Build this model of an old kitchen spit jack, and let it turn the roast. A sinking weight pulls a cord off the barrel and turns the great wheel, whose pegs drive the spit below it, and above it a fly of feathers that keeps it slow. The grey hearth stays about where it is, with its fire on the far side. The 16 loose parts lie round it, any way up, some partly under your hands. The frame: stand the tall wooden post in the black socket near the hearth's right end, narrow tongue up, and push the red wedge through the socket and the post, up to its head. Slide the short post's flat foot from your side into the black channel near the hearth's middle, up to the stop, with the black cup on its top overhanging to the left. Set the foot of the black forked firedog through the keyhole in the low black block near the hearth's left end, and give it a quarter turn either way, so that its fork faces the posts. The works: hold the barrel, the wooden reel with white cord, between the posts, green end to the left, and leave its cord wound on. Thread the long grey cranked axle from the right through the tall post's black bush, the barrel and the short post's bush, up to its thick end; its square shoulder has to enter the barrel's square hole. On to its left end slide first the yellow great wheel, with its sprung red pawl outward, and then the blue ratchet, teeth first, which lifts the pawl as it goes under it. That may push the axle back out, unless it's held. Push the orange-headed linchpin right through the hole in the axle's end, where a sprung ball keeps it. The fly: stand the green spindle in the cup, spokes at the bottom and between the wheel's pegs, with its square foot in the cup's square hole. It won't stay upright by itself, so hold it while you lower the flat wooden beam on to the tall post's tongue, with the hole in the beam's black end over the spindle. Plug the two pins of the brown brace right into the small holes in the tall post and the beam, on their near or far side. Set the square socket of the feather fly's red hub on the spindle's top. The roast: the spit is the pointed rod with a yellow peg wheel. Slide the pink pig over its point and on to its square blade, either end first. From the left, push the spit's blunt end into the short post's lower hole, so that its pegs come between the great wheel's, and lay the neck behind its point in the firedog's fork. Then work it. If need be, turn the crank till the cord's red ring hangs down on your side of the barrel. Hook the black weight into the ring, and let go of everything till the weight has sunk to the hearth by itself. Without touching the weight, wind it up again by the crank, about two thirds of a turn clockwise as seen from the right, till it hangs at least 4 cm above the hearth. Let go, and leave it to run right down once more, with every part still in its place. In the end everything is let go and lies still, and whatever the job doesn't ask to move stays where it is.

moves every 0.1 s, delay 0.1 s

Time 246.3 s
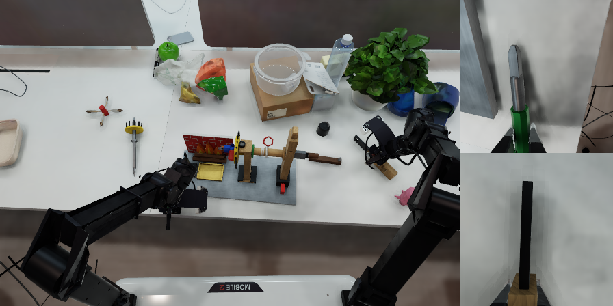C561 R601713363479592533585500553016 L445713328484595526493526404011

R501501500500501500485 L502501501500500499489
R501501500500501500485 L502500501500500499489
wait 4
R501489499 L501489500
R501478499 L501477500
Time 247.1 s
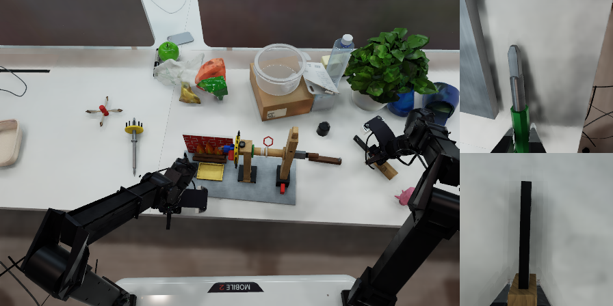C561 R601713363479592534585500552016 L445713328484595526493525404011

R501468499 L499469499
R501463501 L497468497
R500476499 L496481496
R499489498 L497492497
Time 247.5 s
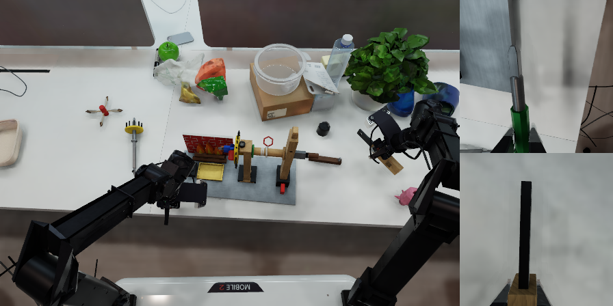C561 R601704364480592534585500552016 L446703329486595527493526404011

R499496498 L498498498
R500496499 L498498499
R500496500 L498498499
R500496500 L498498499
R500496500 L499498499
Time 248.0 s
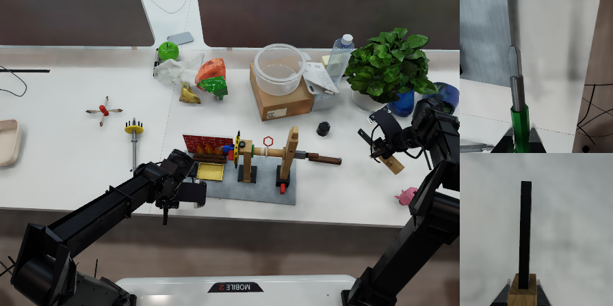C561 R601703363479592533585501552016 L446703328485595526493525403011

R501496500
R501497501
hold
hold
